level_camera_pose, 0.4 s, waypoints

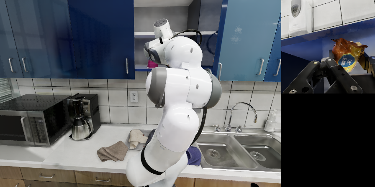R 200 89 1038, 29 64 71, -92 -2 40, 46. Camera 781, 0 29 96, 100 0 0
R550522509529564571408498540046

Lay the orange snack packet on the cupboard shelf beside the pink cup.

R560525535532563571409500541046
